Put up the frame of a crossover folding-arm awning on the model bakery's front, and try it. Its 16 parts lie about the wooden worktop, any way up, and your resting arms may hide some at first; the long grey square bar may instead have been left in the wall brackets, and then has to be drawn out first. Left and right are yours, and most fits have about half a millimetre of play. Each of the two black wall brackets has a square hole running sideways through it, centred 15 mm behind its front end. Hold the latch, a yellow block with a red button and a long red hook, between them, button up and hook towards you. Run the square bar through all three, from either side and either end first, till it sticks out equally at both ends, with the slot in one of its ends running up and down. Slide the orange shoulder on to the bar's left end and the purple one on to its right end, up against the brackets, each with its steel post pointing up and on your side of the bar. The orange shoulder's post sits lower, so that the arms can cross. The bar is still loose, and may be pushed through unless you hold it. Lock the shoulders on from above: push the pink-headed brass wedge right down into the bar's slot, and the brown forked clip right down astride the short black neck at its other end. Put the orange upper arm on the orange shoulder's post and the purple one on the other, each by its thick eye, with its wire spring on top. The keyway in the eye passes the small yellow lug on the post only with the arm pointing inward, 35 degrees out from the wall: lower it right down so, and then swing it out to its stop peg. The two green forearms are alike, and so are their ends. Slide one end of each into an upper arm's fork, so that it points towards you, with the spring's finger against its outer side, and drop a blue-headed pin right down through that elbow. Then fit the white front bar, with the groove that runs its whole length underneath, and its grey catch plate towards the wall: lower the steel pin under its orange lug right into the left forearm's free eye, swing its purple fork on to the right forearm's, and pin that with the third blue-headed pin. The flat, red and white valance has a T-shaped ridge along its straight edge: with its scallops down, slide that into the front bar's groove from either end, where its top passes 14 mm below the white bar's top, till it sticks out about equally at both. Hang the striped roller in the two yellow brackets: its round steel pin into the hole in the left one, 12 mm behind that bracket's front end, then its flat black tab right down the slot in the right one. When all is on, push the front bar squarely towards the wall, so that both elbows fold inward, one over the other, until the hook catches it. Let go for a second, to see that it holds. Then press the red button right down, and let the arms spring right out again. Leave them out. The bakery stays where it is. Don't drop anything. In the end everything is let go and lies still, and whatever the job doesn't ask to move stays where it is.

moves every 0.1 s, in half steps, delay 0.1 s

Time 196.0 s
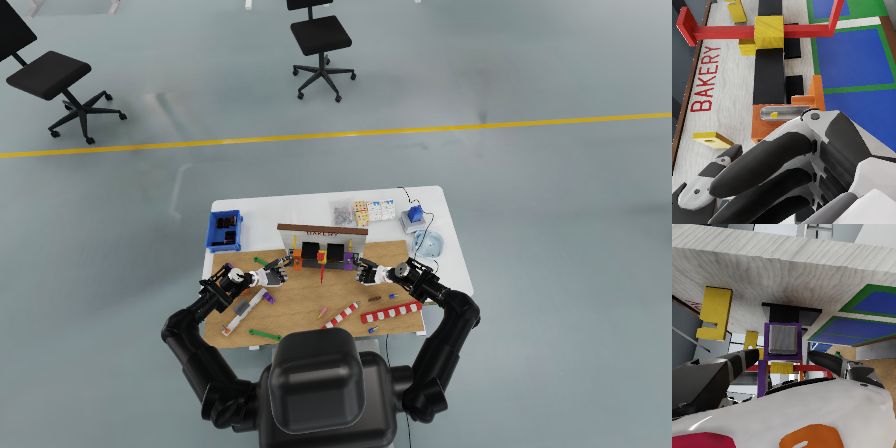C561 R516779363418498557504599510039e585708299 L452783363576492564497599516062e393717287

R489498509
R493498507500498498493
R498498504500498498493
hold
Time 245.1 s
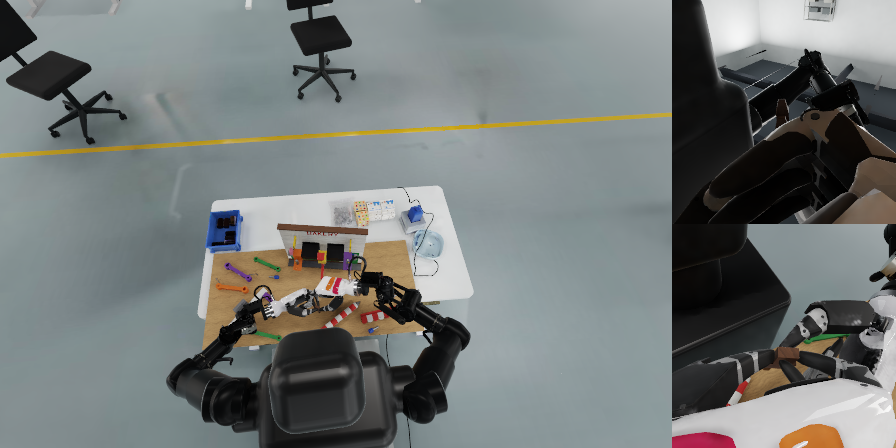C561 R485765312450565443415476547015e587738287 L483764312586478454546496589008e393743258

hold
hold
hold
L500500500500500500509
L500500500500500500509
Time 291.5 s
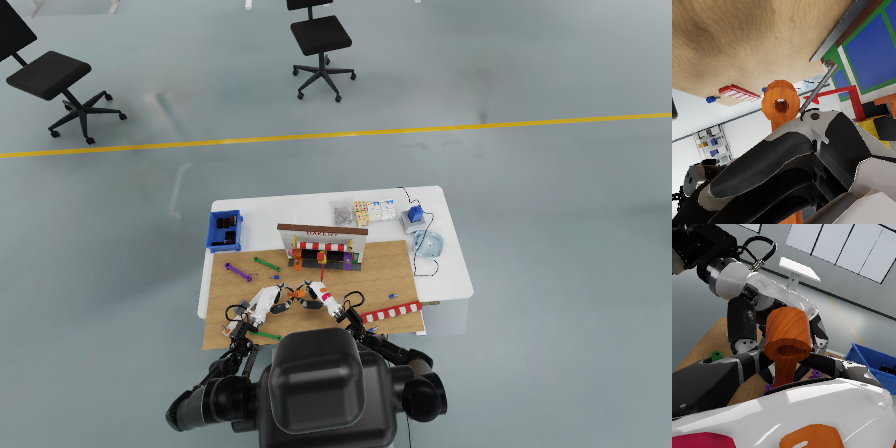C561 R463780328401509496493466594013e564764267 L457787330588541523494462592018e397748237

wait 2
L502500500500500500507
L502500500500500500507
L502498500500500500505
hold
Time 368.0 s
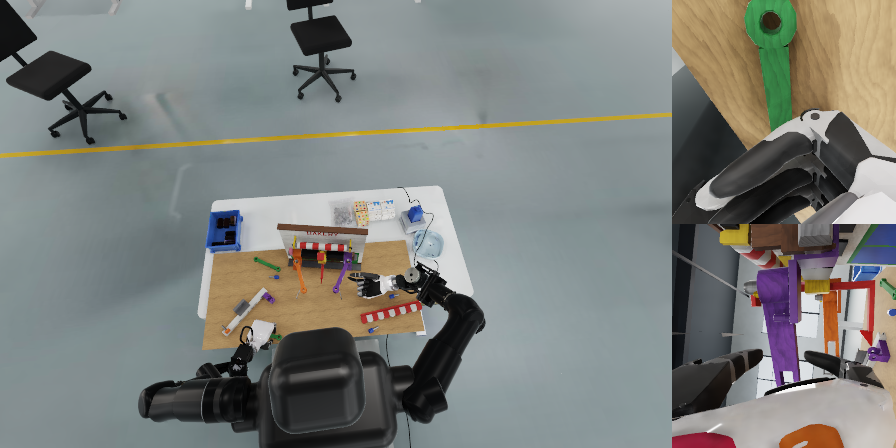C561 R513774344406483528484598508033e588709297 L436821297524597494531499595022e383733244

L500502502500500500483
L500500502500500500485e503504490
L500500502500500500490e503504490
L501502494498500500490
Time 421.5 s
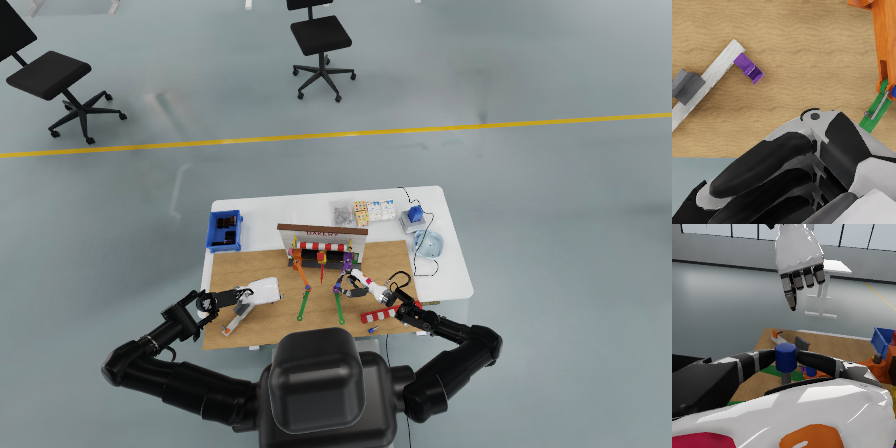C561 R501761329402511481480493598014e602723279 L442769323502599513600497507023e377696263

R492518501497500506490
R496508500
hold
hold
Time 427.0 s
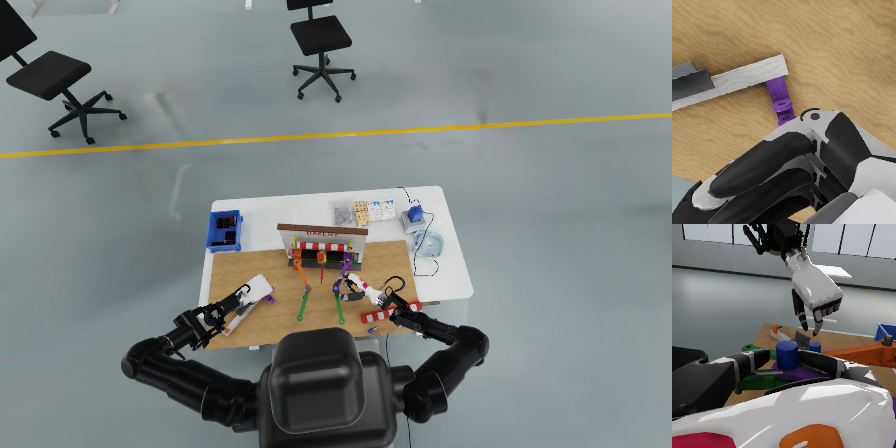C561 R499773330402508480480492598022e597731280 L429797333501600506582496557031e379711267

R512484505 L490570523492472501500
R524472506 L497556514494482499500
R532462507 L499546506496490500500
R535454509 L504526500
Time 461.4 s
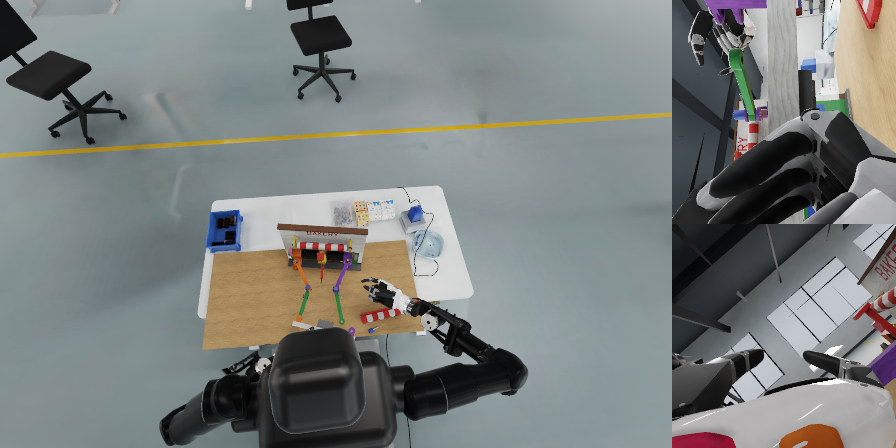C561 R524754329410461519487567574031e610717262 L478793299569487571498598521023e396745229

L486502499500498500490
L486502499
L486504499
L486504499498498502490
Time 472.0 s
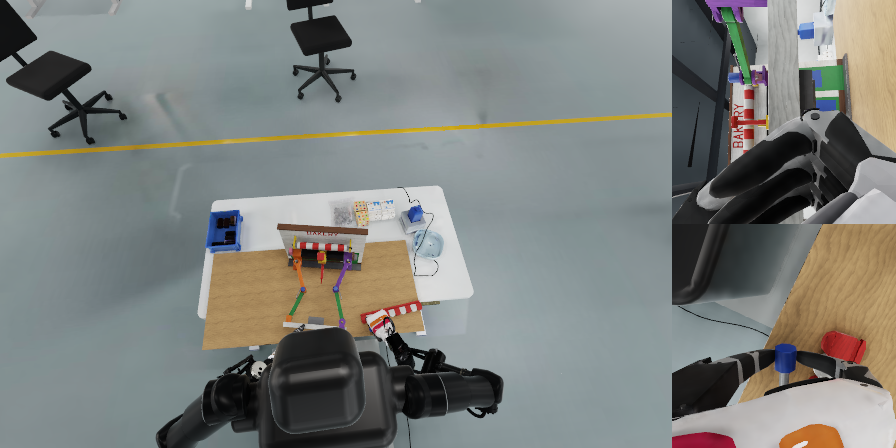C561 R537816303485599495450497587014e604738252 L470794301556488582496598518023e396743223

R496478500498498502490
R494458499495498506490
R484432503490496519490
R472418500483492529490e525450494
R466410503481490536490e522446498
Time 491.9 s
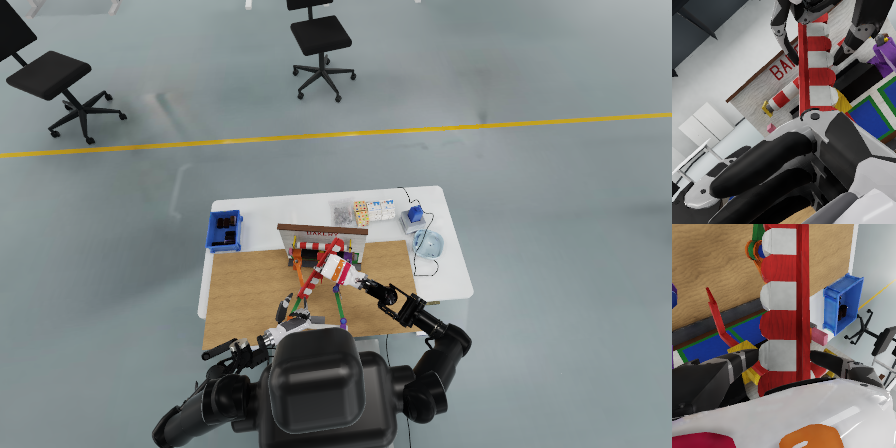C561 R488758345440572534425434507039e588741283 L469762320511495599573568496048e394743229

L549500534e516528566
L533500533500502500500e505512561
L512498525
L503498510
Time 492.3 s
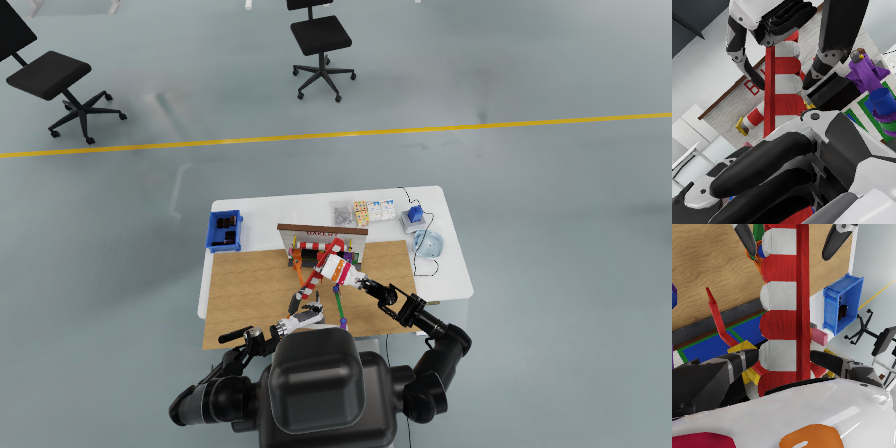C561 R488758345440572534425434507039e588741283 L478763326514497599572569492048e398749240

hold
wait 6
L501500506
L503500512
L505500514
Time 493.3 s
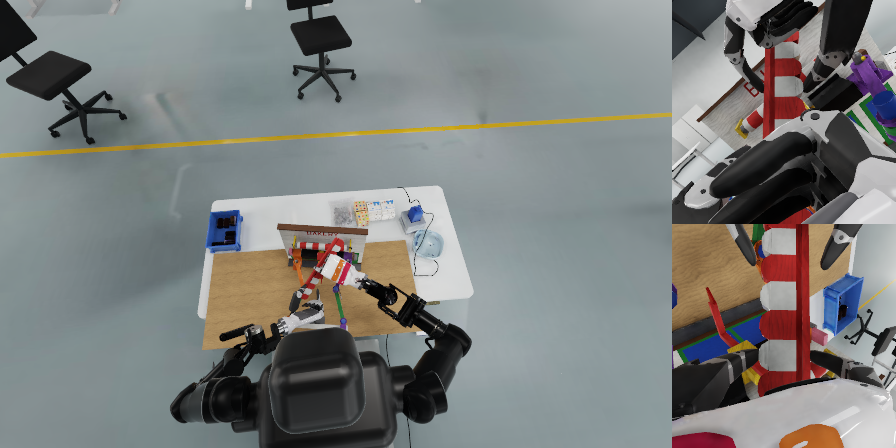C561 R488758345440572534425434507039e588741283 L478763327514497599572568492048e398749242

L503500512e490492525
L503498512e486488527
L495498512
L497500508
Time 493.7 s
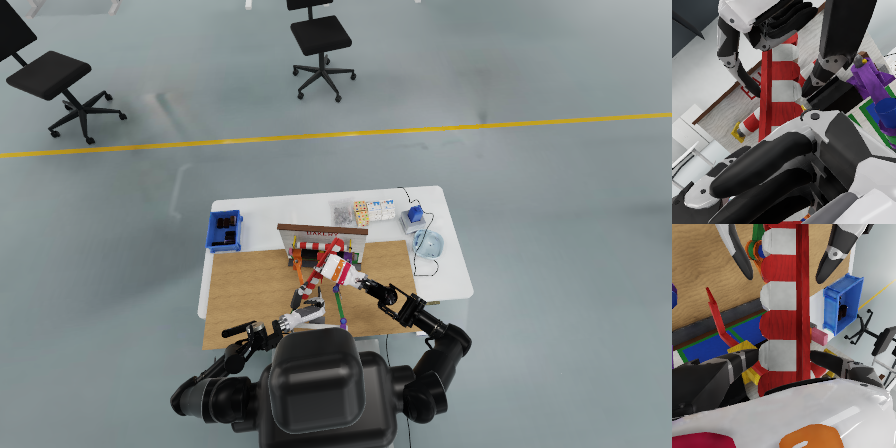C561 R488758345440572534425434507039e588741283 L479763330514497599573568492048e398749246

L499502508
L501500510
L501498510e494494520
L501498510e492492519
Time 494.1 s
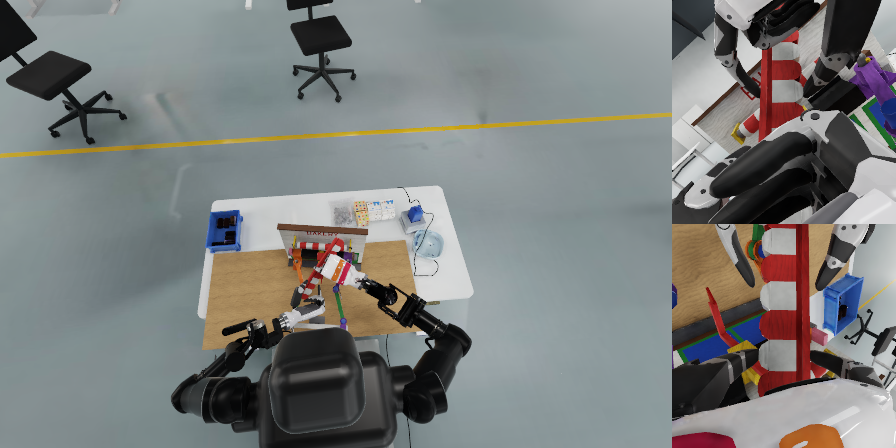C561 R488758345440572534425434507039e588741283 L479763331514497599573568491048e397749248

L497498514
L499500510
L499502508
L501500508
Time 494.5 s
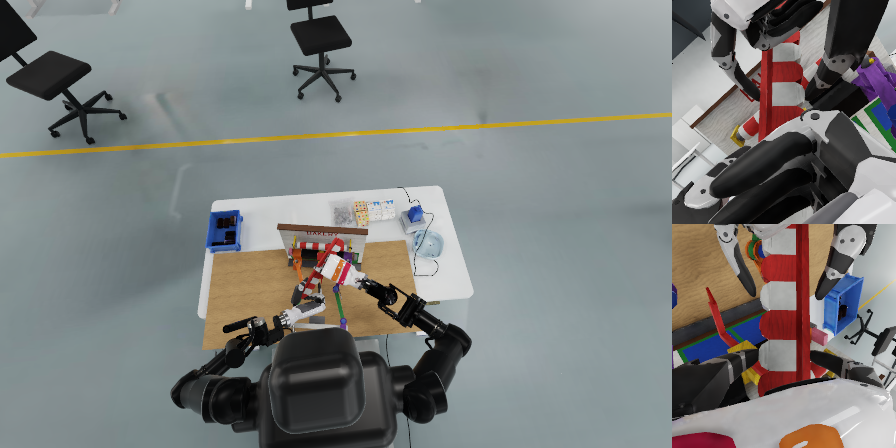C561 R488758345440572534425434507039e588741283 L479763333514497599572568492048e397748251

L501500508
L501498508
L502500504500500500493e495494512
L502500502500500500493e493494509
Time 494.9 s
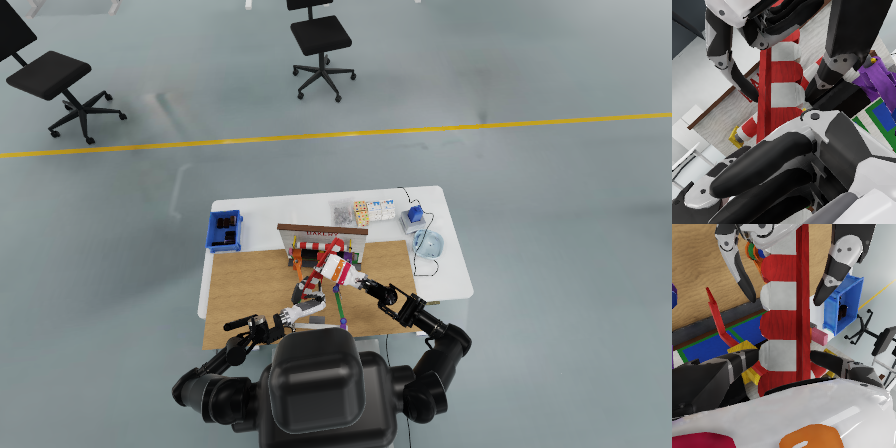C561 R488758345440572534425434507039e588741283 L480763334514497599573568492048e397748252

L496498504
L496498502
hold
hold
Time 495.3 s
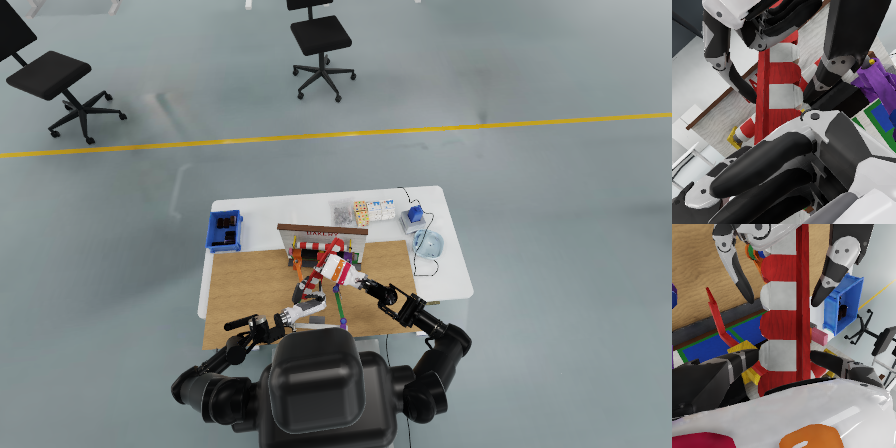C561 R488758345440572534425434507039e588741283 L480763335514497599573568491048e397748253

L498498500500500500460
L500498500500500500460
L500500500500500500465
L500500500500502500465
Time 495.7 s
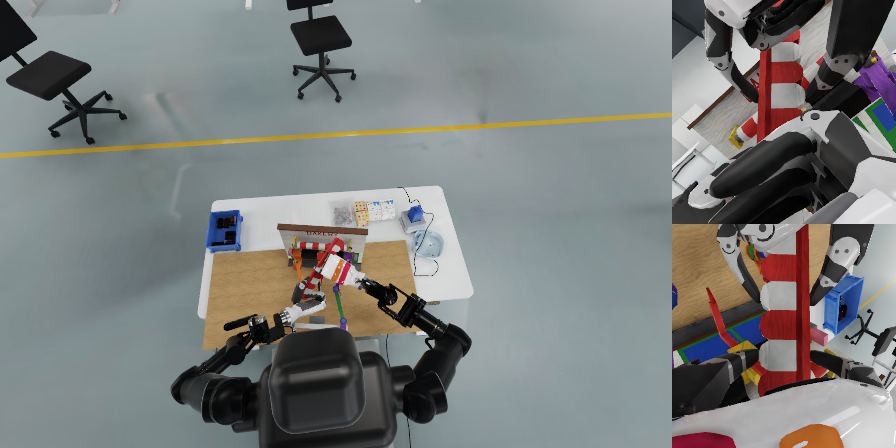C561 R488758345440572534425434507039e588741283 L479763335514497599572568492040e397747253

L500500500500500500465
hold
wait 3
R502500500500500500514
R502500500500500500508
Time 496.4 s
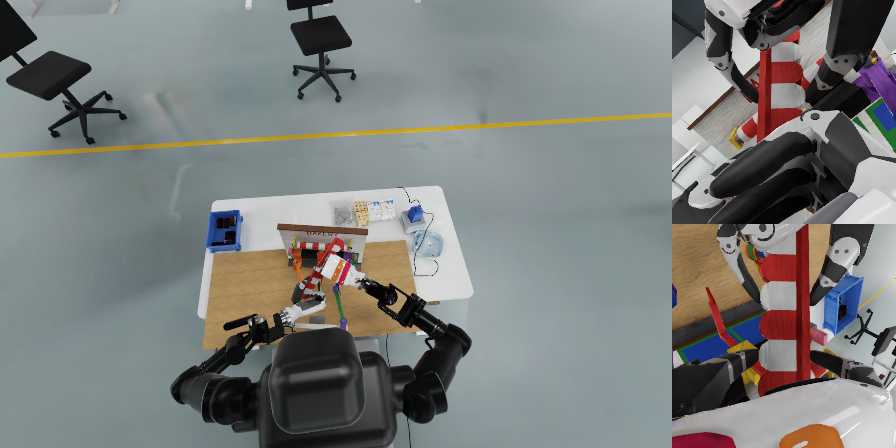C561 R488758345440572534425434507039e588741283 L479763335514497599572569492039e396747253

hold
hold
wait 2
R500500500500500500509
R500500500500500500509
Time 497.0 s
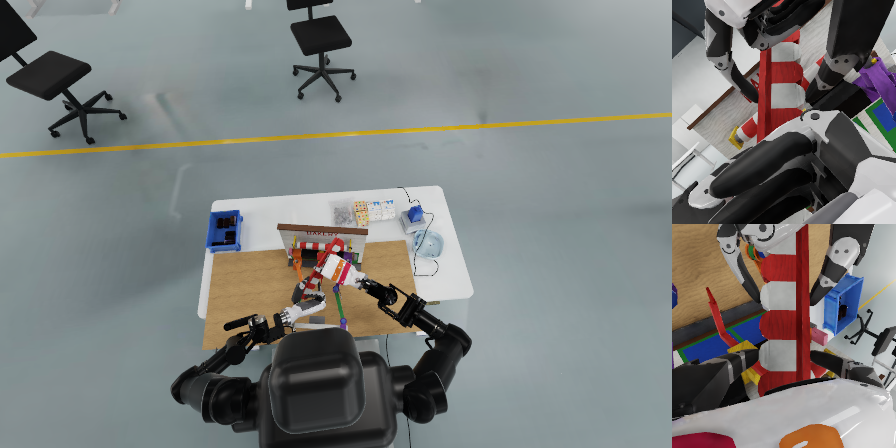C561 R488758345440572534425434507040e588741283 L479763335514497599572568492039e397747253

R500502500500502500506
hold
hold
hold
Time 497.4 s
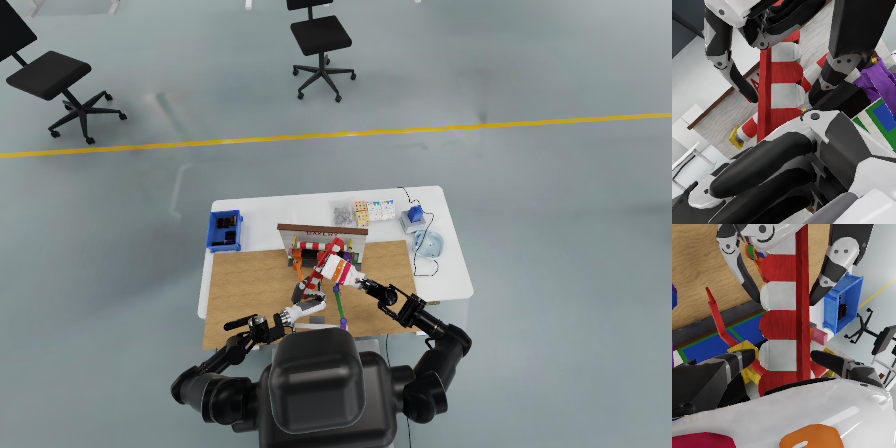C561 R488758345440572535425434507044e588741282 L479763335514497599573568492039e397747253

R500500500500500500507
R500500500500500500507
R500500500500500500505
hold
hold
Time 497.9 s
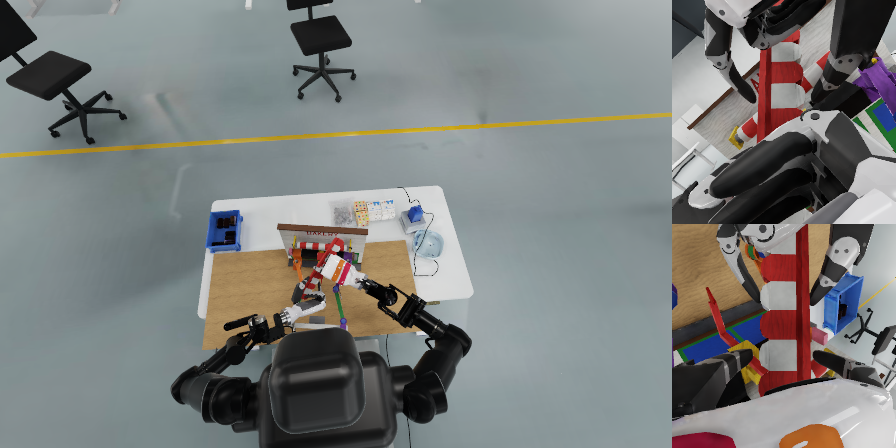C561 R488758345440572535425434507048e589741282 L479763335514497599573568492039e397747253

hold
R504494496
R510486495
R521474490e530462503
R529468485e538450499
R521476492
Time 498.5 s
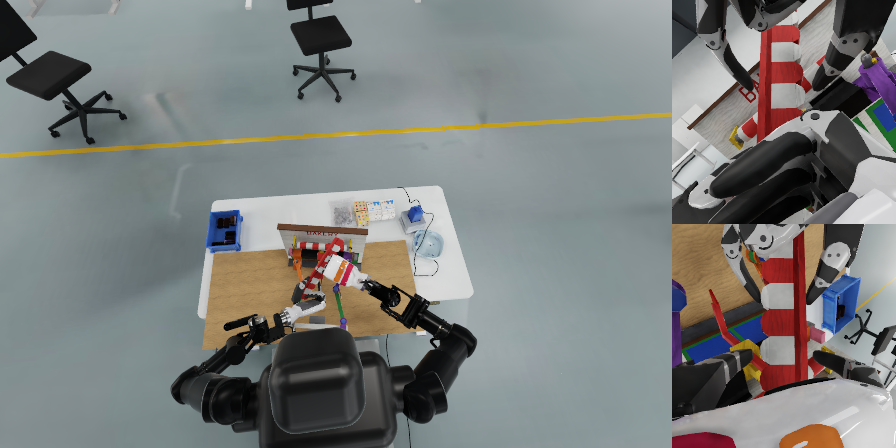C561 R490754343439572534425434507048e591738282 L479763335514497599573568492039e397747253

R508492499
hold
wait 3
R507496493494502501500
R516490483486502503500
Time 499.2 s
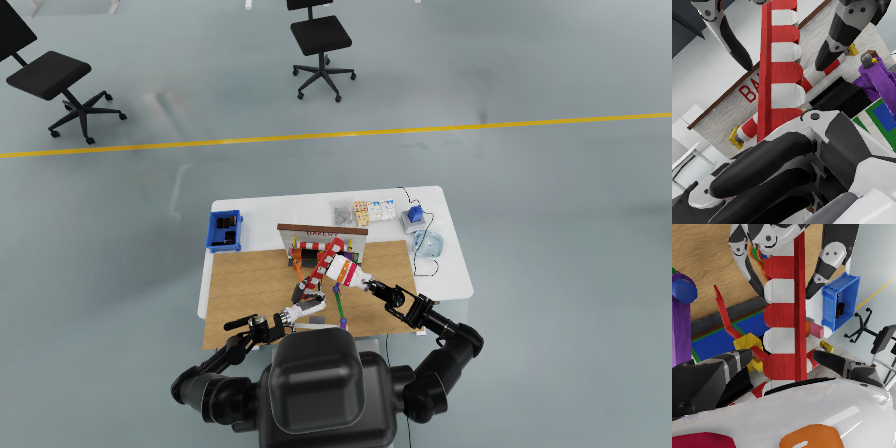C561 R492752342440572534425434508048e595734281 L479763335514497599573568492039e396747253

R529508466473506508496 L488490495502500504490
R538526455465510511500 L477480490501498506490
R545544446459514514495e537488447 L449494482503494514490
R545548444456518518500e535488441 L430514474504492520490
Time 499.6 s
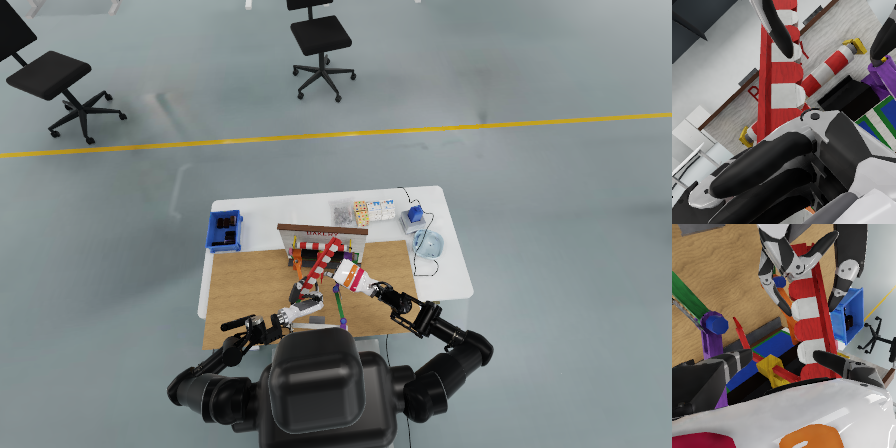C561 R498754335436573522431432525048e600733275 L476761334513496599570571494039e394745251

R545552442454520520500 L410534468508492527490
R541550443456520522500 L403542465510494529490
R539550445456522522493 L397552465511498531490
R537548447456522522493 L397552465515502533490
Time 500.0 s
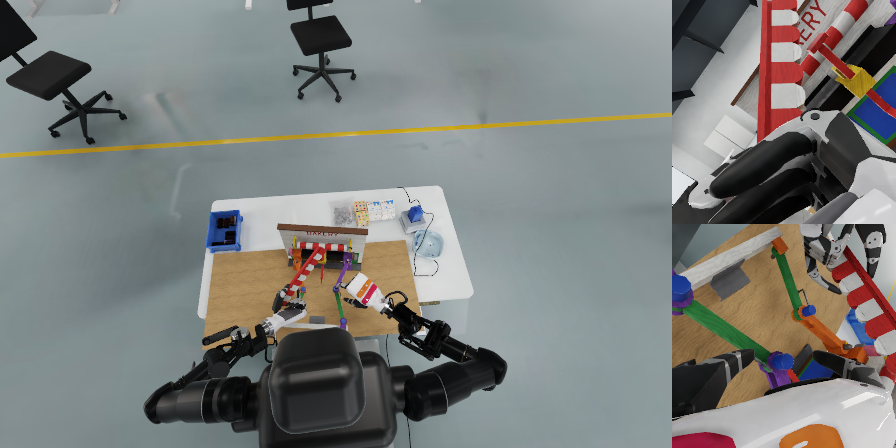C561 R506764323426567509448435555044e605731263 L459766328510490599557582503039e386736241

R533544449458522524495 L393558467515506535490
R530544450458524524500 L394558467517512534490
R526544452458522524500 L394558469517516536490
R524540454458522524500e498512434 L396558469517520536490
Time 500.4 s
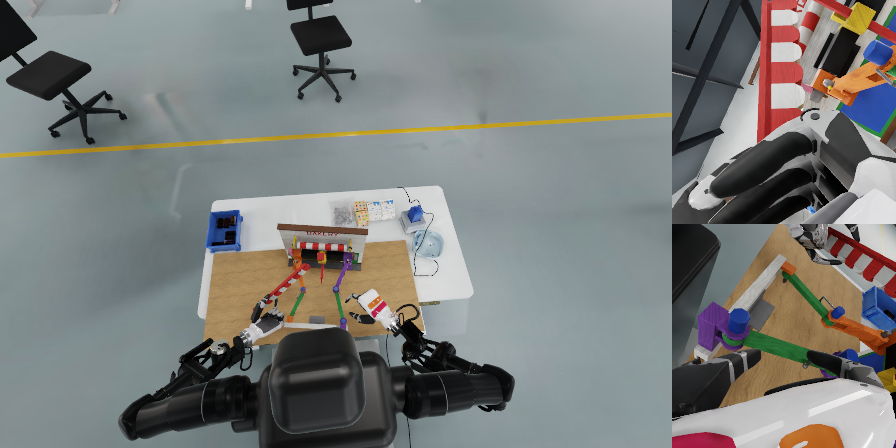C561 R512772312416554504471448581036e607731252 L439776322520479596537592513039e380723235

R522540458458524524500e492516429 L396554471519524534490
R518540455458524526500 L396554471517528536490
R513536461462522525500 L400552471513532535490
R509536467464520523500 L402548477513534533490
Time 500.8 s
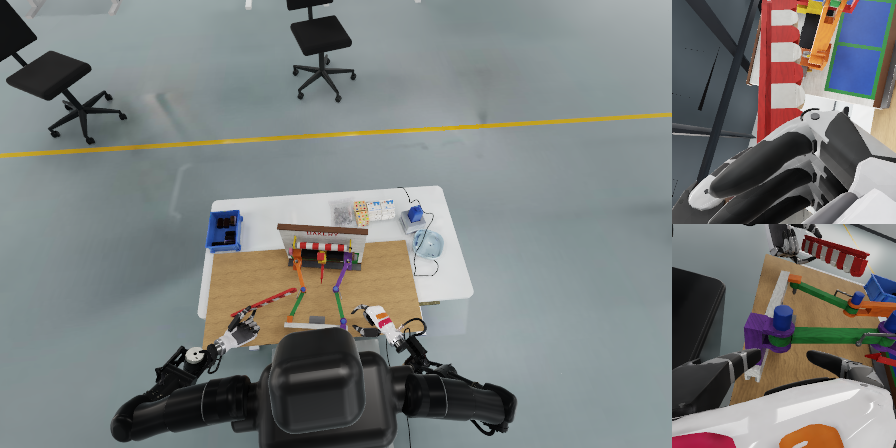C561 R516778305409540504491469595036e607733242 L422786315542474587519596519039e378719234

R498532474468516519500e478524448 L415542483512532529490
R490528479473514516500e472528447 L431540484508530525490
R481522488481512512500 L455532488504526520490
R472520494487508507500 L468526493500522518490e499506538
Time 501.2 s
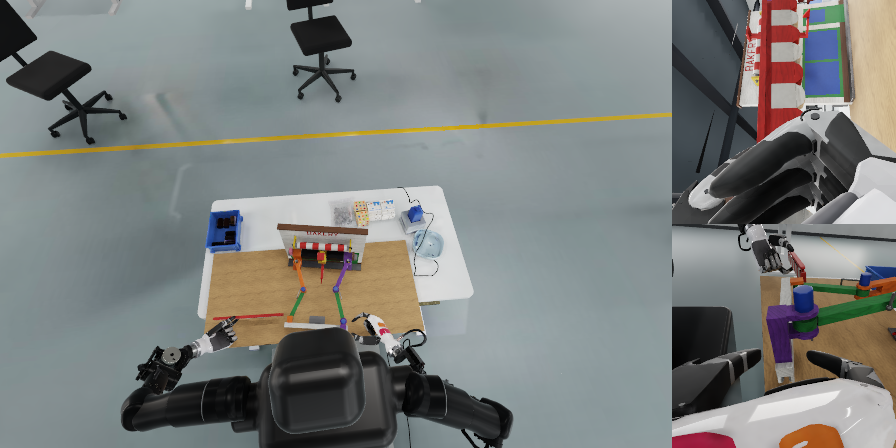C561 R515785299404528508506493600036e603737233 L403797308569482570502597523039e378722239

R482510498496504504500 L496514498501514510490e495494532
R494500501e486510481 L509498509505508506490
Re492504481 L511494507504504502490
L504496502
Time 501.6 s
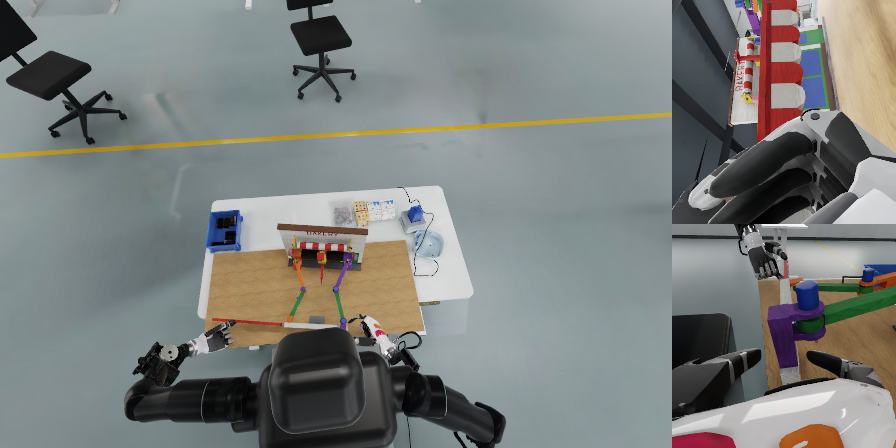C561 R512787298404526509508496600036e600741231 L402801307577487563497597523039e378722244

L500498504
hold
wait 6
R492504501502498500500
R484508505504496500500
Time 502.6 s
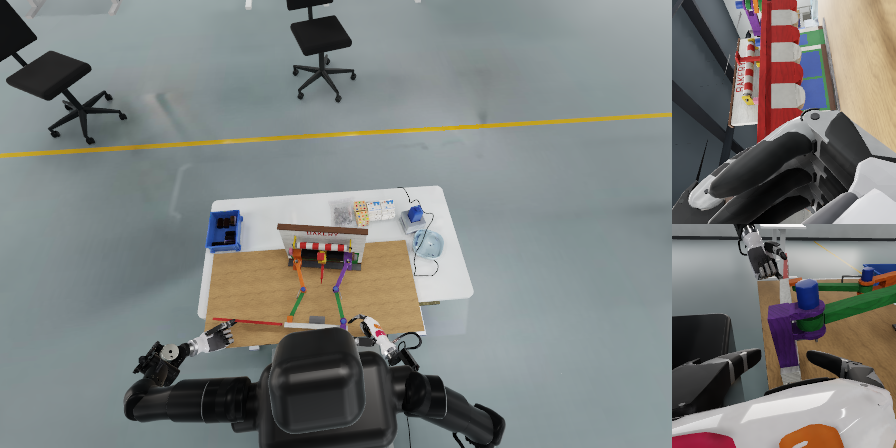C561 R512787298404526510509497600036e599741230 L402800307577487563497597523039e378722244

R484506505504496500500
R486502503
R486502501e485514491
R486504503e481516488
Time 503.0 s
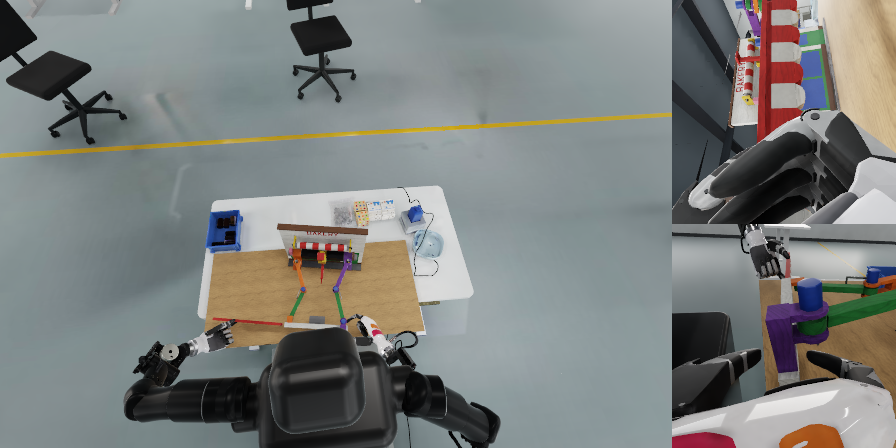C561 R509788299404526508507494600036e597744230 L402800307577487563497597523039e378722244

R492504503
R492502501
R490502501
R492502501502500500488
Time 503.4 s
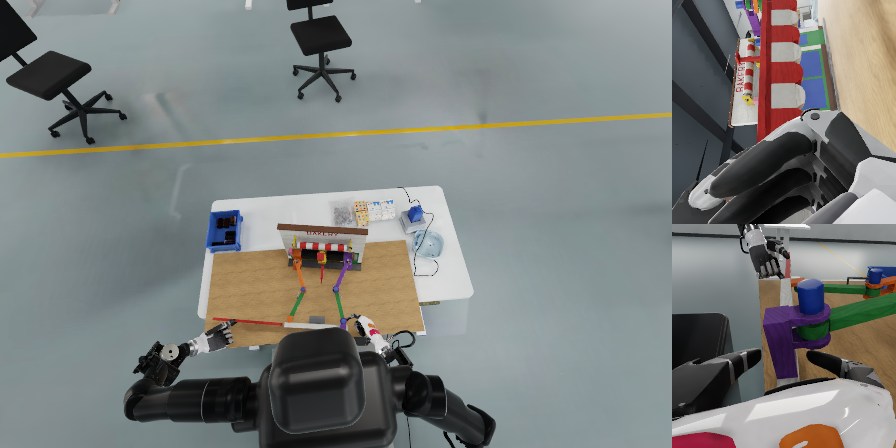C561 R507789299404526508507494600036e595746229 L402800307577487563497597523039e378722244

R496500500502500500488
hold
hold
hold
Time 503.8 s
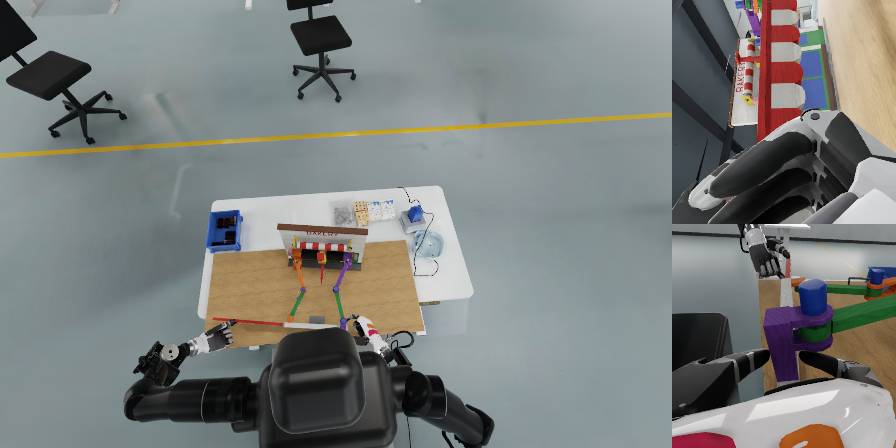C561 R506789299404526508507494600023e594747229 L402800307577487563497597523039e378722244

hold
R500500500500500500479
R500500502500500500479
R500500502500500500487
R500500500500500500488
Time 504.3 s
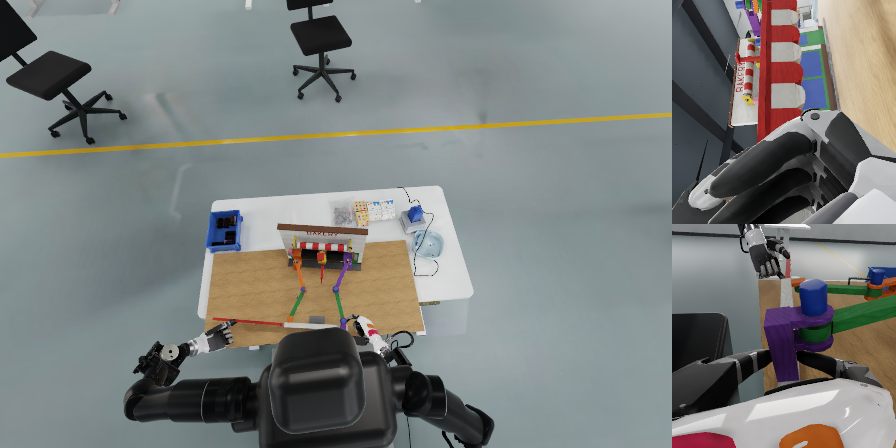C561 R506789299404526508507493600017e594747229 L402800307577487563497597523039e378722244

R500500500500500500488
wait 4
L502500498502498500490
L505500494504496500490
L507502489504498498490
L505500490504496498490
L504500496e497492506
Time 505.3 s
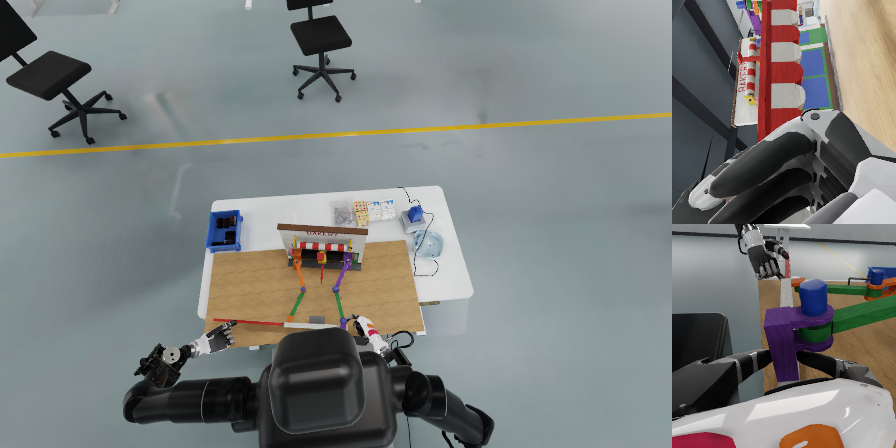C561 R506789299404526508507493600017e594747229 L403800306576485564497597526039e378722243

L502500496e497490510
L497490510
L497494506
hold
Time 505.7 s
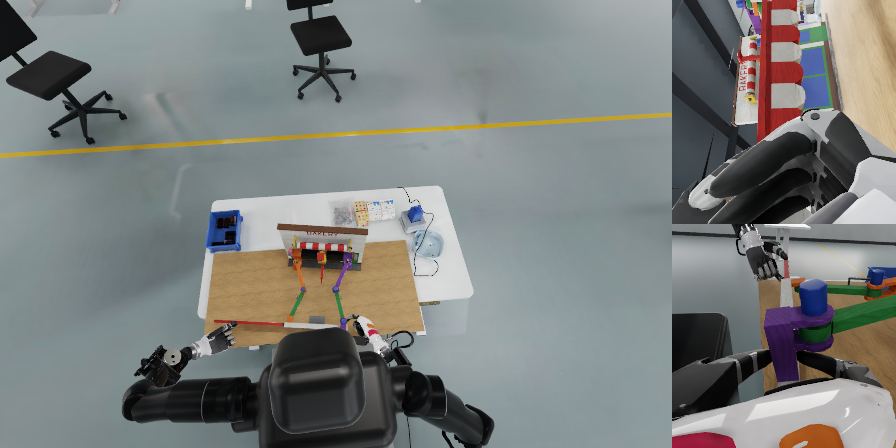C561 R506789299404526508507493600017e594747229 L404801306575485565497597526039e378721244

hold
hold
hold
hold
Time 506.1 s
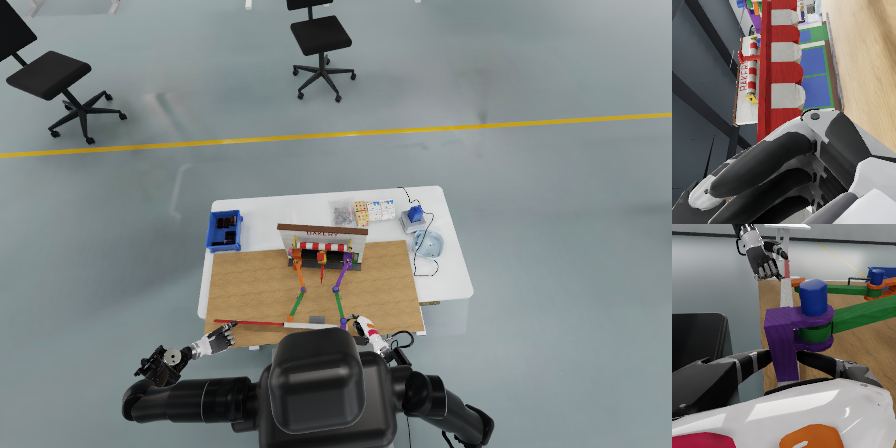C561 R506789299404526508507493600017e594747229 L404801306575485565497596526039e378721244

L502500500
L506500501
L508502499
L506502497
L506502499
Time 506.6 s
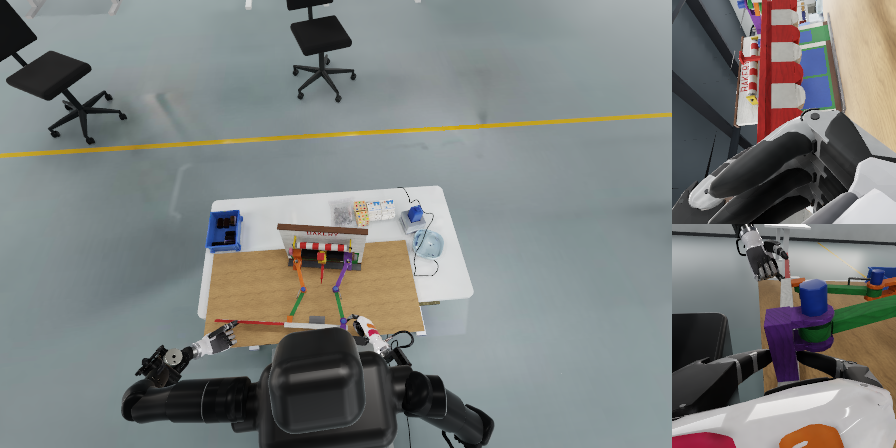C561 R506789299404526508507493600017e594747229 L405800306575484564497596527039e378721244

L506502499e497492512
L506502499e497492514
L505492512
L505494508
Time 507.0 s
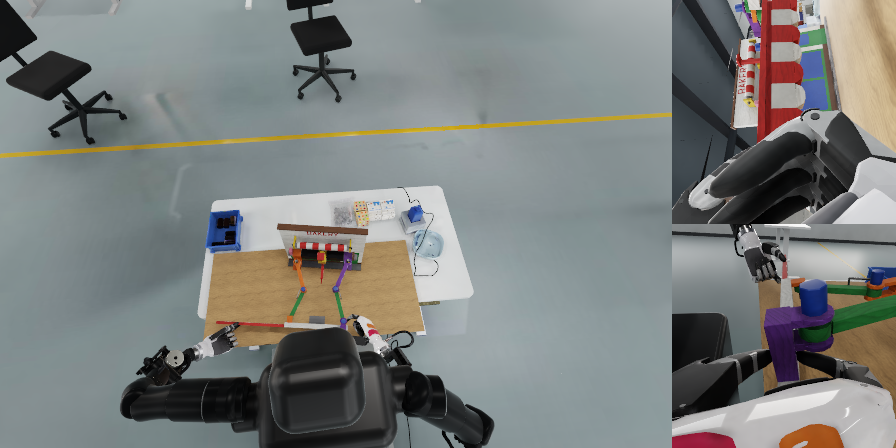C561 R506789299404526508507493600017e594747229 L406802305575485565497597525039e377720245

L508498501
L506500501
L506502501
L504502500
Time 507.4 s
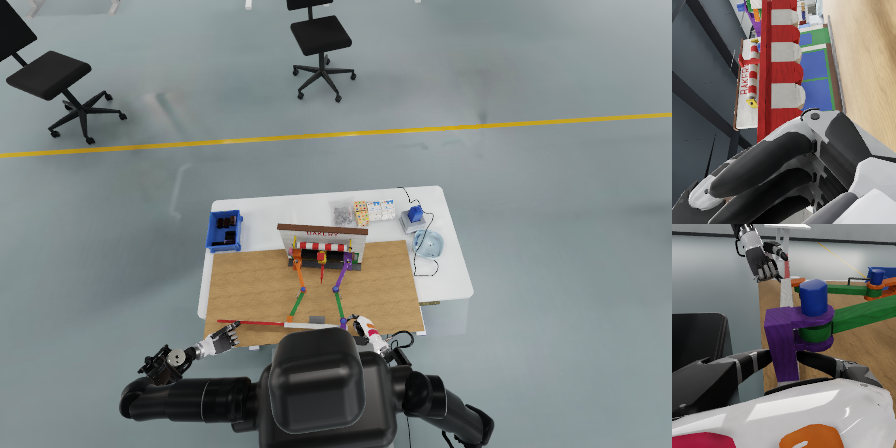C561 R506789299404526508507493600017e594747229 L407801306575484565497596527039e377719245

hold
hold
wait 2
L504500498
L506500499
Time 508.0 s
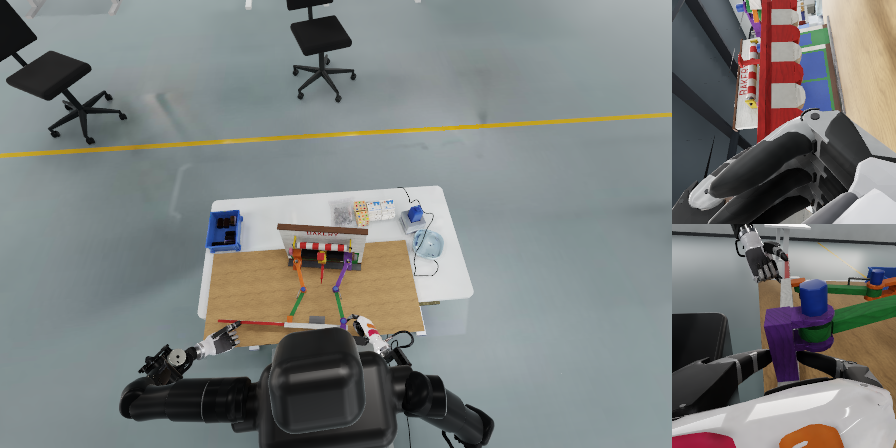C561 R506789299404526508507493600017e594747229 L408801306575485565497596527039e377719245

L510500497
L512500497
L514500495
L516500495498502500490
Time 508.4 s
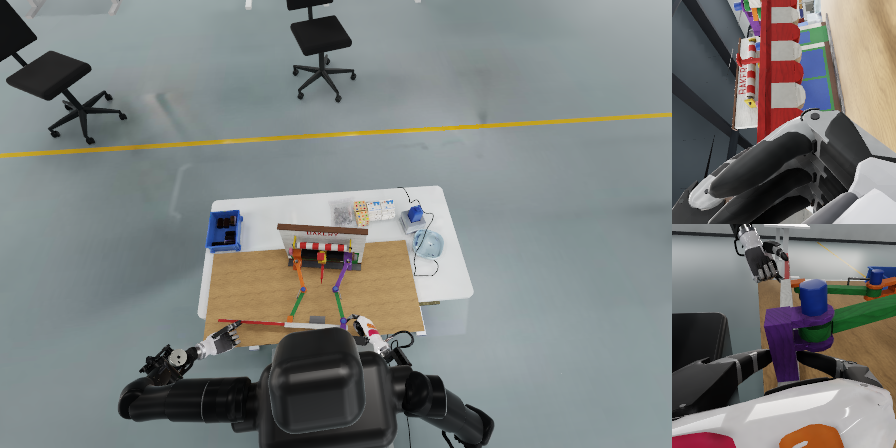C561 R506789299404526508507493600017e594747229 L408801306574485565496596527039e377719245

L521500494
L523500492
L510500495
hold
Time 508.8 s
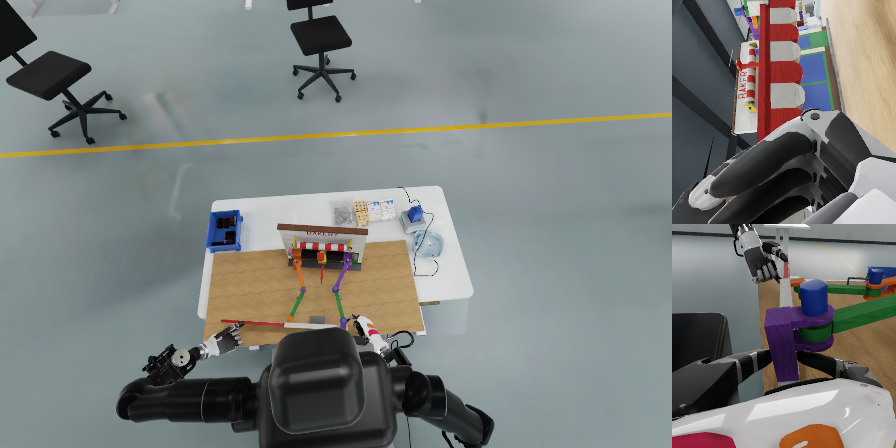C561 R506789299404526508507493600017e594747229 L411800305575485565496596526039e377718244

hold
hold
L514502497
L524502498
L526500498
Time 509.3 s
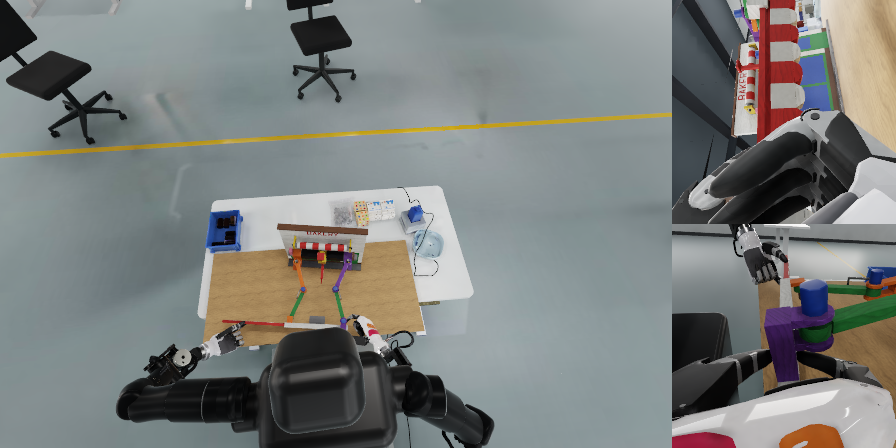C561 R506789299404526508507493600017e594747229 L412801305575486565496596526039e377718244

L526500498
L526500498
L528500496
L528500496
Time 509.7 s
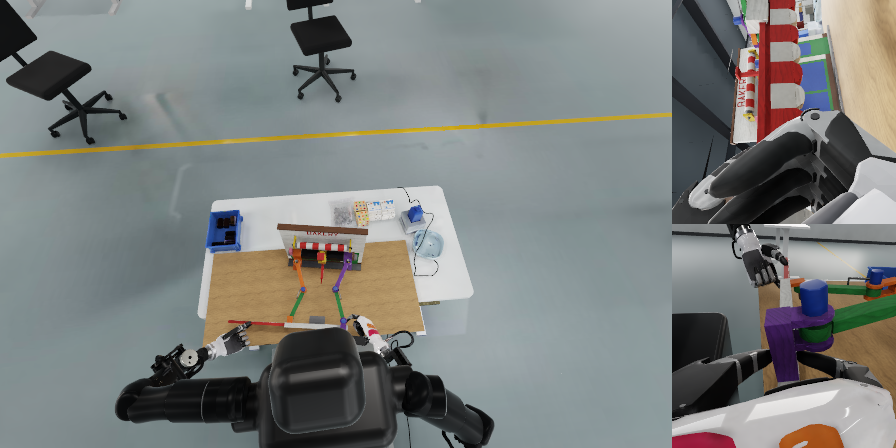C561 R506789299404526508507493600017e594747229 L418801305575485565496596526039e377718244

L528500498
L530500499
L530500499
L532500497500498500490
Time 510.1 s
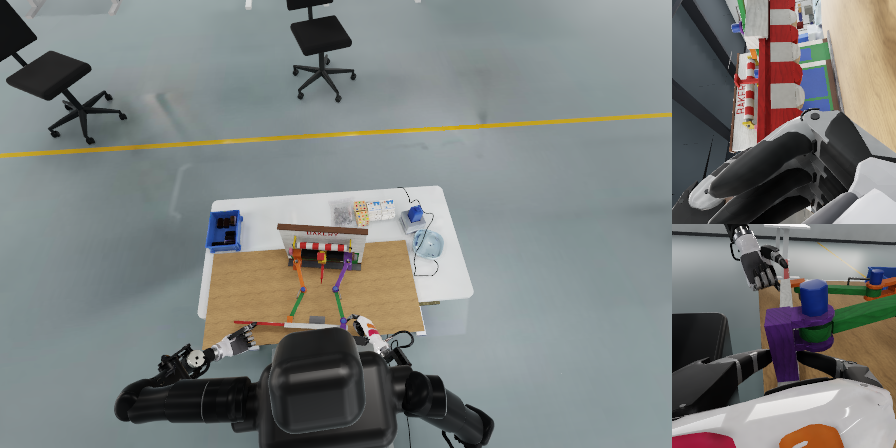C561 R506789299404526508507493600017e594747229 L424801305575486565496596526039e377718244

L520500498
L520500498
L526500498
L532500499
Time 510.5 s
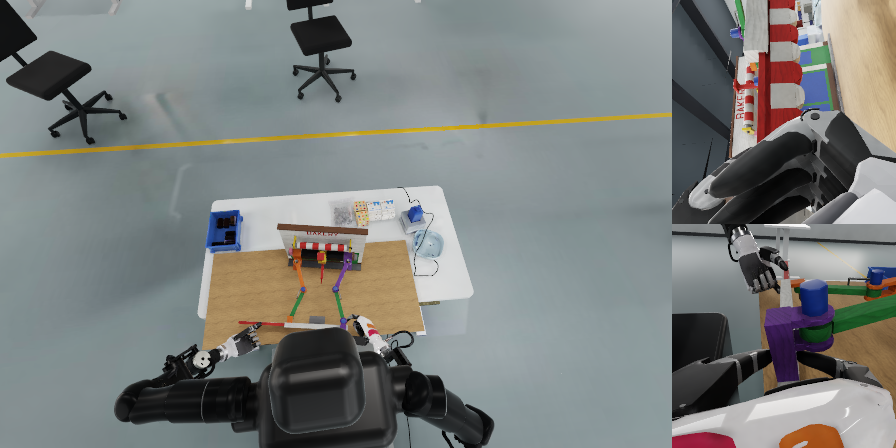C561 R506789299404526508507493600017e594747229 L428800304574486565495596526039e377719243

L530500499
L520500500
L520500500
L524500498
